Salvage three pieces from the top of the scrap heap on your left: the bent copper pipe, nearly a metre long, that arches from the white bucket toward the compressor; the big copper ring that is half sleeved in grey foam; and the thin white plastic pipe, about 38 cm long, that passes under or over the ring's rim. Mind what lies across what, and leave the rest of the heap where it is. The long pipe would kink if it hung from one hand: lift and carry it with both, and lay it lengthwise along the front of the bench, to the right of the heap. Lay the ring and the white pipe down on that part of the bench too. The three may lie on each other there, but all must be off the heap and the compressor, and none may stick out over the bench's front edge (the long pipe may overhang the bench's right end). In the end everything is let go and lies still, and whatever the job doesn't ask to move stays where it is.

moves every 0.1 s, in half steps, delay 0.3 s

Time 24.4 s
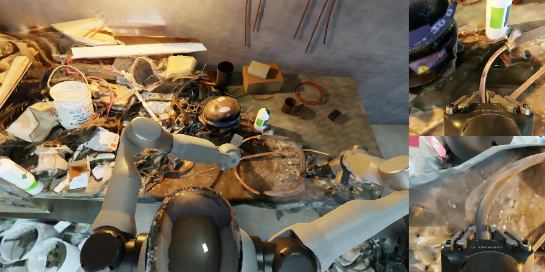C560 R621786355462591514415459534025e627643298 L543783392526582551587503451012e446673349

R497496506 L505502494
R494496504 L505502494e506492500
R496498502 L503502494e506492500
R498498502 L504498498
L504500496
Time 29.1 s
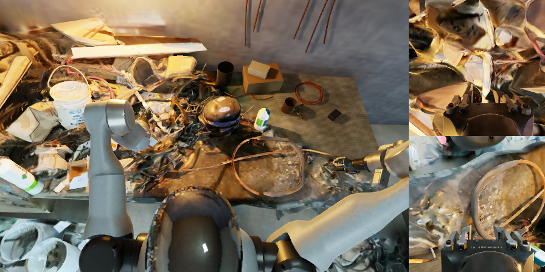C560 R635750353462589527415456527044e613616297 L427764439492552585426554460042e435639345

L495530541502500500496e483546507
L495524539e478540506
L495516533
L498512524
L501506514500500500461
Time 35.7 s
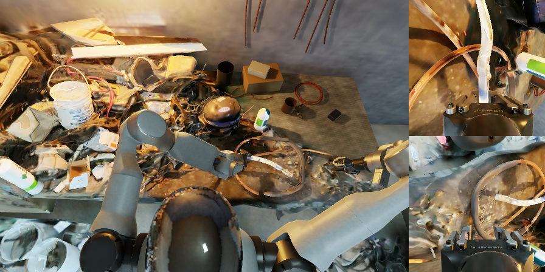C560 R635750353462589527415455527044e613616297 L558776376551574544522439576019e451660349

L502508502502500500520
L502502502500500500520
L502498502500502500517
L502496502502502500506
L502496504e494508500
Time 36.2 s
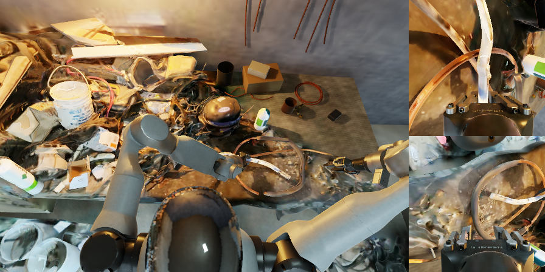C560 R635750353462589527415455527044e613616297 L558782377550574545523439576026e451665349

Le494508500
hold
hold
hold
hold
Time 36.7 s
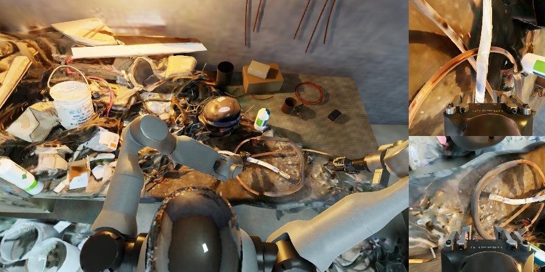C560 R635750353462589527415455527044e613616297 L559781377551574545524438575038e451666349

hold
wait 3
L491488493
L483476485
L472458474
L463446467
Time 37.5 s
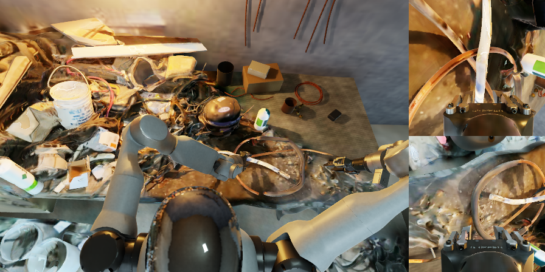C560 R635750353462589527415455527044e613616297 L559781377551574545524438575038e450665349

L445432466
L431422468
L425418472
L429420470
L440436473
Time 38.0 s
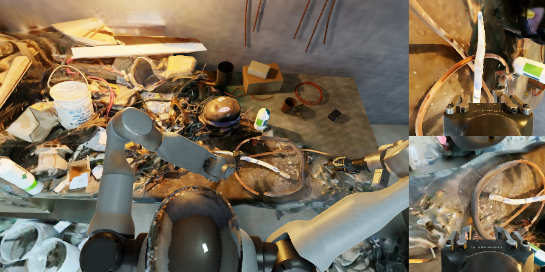C560 R635750353462589527415455527044e613616297 L548768372550574545523438575038e439655348

L450448476
L462466483e478444478
L475474488e492450481
L487490493
L496498494
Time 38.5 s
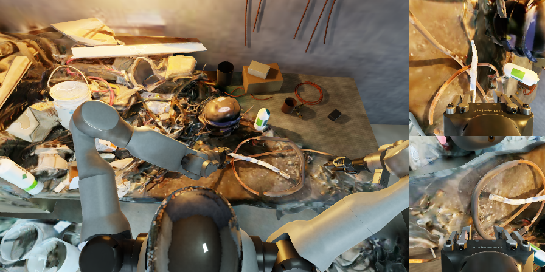C560 R635750353462589527415455527044e613616297 L532751368551574545523438575038e421640343

L498502496
hold
hold
hold
hold
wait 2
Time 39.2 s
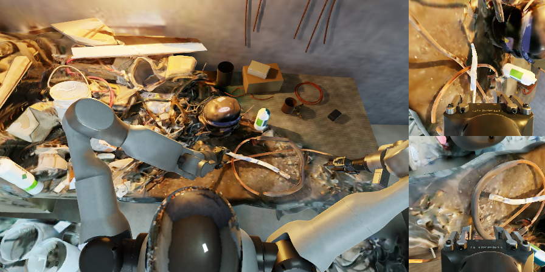C560 R635750353462589527415455527044e613616297 L529749367551574545524438575038e420635341

hold
hold
hold
hold
hold
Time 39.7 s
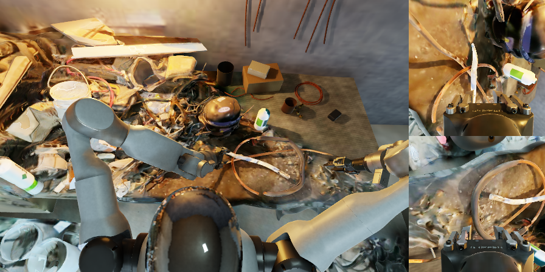C560 R635750353462589527415455527044e613616297 L529749367551574545524438575038e420635341

hold
hold
hold
hold
hold
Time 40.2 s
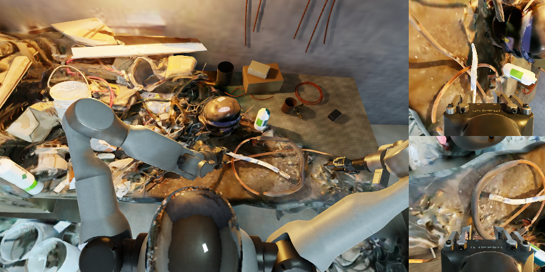C560 R635750353462589527415455527044e613616297 L529749367551574545524438575038e420635341

done
